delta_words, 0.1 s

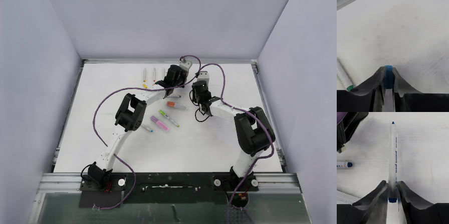R 165 866 610, -1 55 83, 100 -1 2, 11. L 104 900 742, 53 42 74, 82 -2 -58, 11. Camera 954, 1 87 50, 100 -1 0

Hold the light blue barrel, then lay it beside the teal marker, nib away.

R right 0 close 11 L down 29 near 7 tipnear 2 tipleft 2 open 29
